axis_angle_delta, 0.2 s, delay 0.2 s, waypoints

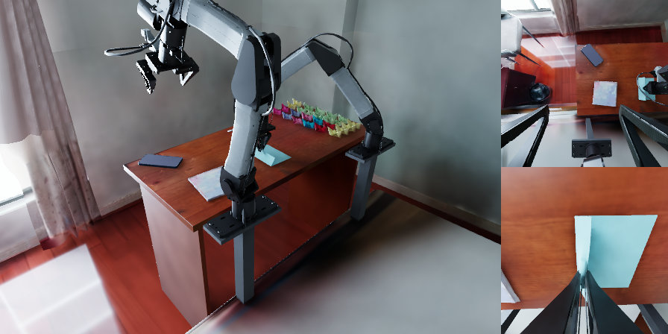R 314 -31 50, 0 0 -100, -2 -100 0, 8. L 278 350 389, 49 -1 -87, 0 -100 2, 98. Camera -544 744 657, 66 -55 -52, -64 -76 0

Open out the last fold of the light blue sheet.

right position: -0.1 1.3 0.5; rotation: -0.84 0.53 -0.13 1.0; gripper: 0.4
left position: 0.0 0.0 0.0
